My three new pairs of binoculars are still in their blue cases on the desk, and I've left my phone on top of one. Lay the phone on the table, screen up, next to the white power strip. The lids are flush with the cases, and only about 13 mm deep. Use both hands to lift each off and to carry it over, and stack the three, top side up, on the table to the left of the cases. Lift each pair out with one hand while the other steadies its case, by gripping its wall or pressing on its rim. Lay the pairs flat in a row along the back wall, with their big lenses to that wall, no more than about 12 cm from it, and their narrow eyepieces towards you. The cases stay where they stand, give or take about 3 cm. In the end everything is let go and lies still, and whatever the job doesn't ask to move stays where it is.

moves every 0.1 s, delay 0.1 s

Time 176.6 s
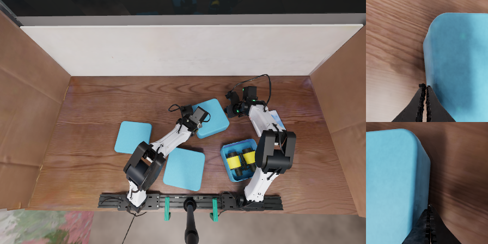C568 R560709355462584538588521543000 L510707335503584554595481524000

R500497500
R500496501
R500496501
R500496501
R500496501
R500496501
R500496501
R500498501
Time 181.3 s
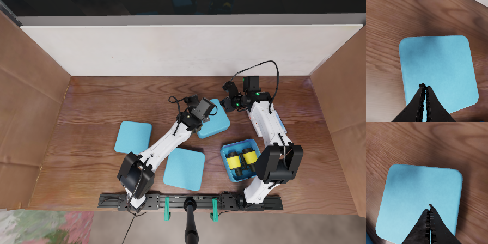C568 R548683352452579540582523552000 L518682335516580558593468518000

L500503501
L500503501
L500503501
L499503501
L499503500
L499502500
L499502500
R510509502499502499500 L492511499498499503500
R519516505498503497500 L485519499497498505500
R526523507497504496500 L479527498496497507500
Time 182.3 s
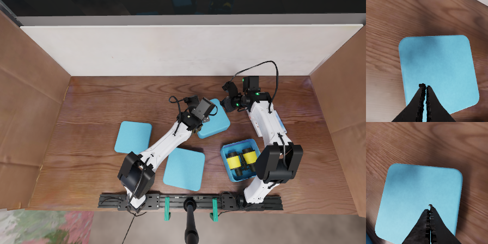C568 R549684352452579539582524552000 L518682335516580558593468518000

R532526508497505495500 L474534495495496509500
R532525509498505494500 L471540495494496510500
R530524509499505494500 L470540497495495510500
R523528508499503495500 L473541497496496509500
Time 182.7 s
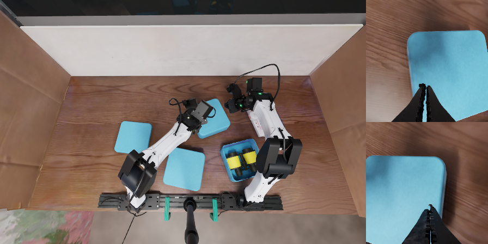C568 R557693354457582537585523547000 L515689334511582556594474520000

R518532505499502496500 L477542496496497507500
R511533501499502497500 L481540496497498506500
R506533495498501498500 L484537496497498505500
R502530492497501498500 L487532496497498505500
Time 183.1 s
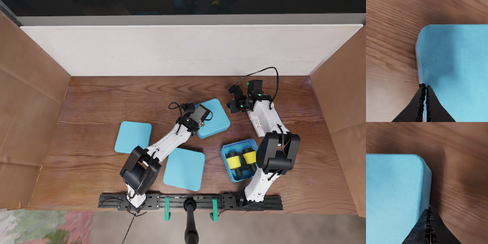C568 R562700358460582540586520546000 L513699334508583555595476522000

R500526491496501498500 L489528496497498505500
R497520490497501499500 L491522497497498504500
R496516491497502499500 L493519497498498504500
R494513490497502499500 L496514498498499504500
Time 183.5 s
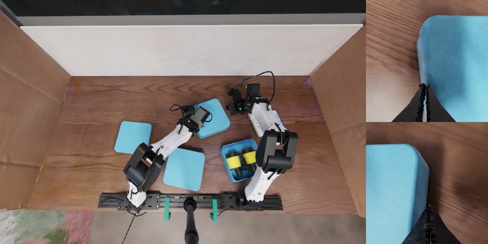C568 R562706357461583539587520546000 L513705335506584554595478522000

R491509491497502499500 L498510499499498503500
R487506490497500500500 L502505500499499501500
R485503490498500501500 L506498501500499499500
R484501490498499503500 L511493501501500498500
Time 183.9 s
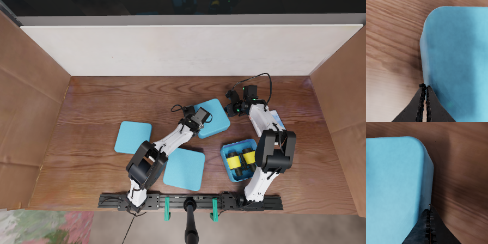C568 R559708356460584538586520546000 L513709335504585553595481523000

R483500489498499504500 L513493501501501497500
R481498489498498505500 L516492500501502496500
R481498489498497505500 L516492500501502495500
R478498488498496505500 L518491500501503494500
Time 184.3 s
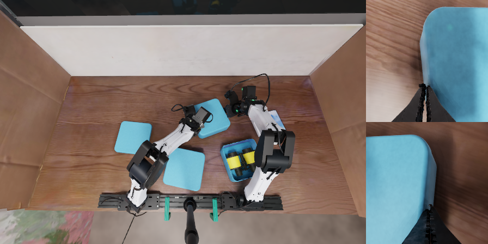C568 R559709355460584538587520546000 L513708335503585553595482524000

R475498487497496506500 L520490500501503493500
R472498486497495507500 L522489500502503493500
R470498486497495507500 L524489500502504492500
R468498485497494508500 L526488500502504492500
R468498485497494508500 L525488500502504492500
R468498485497494508500 L525488500502504492500
R468498485497494508500 L525488500501504492500
R468497485497494508500 L526488500502504492500
R468498485497494508500 L526488500502504492500
R468497485497494508500 L525488500501504492500
R468498485497494508500 L525488500501504492500
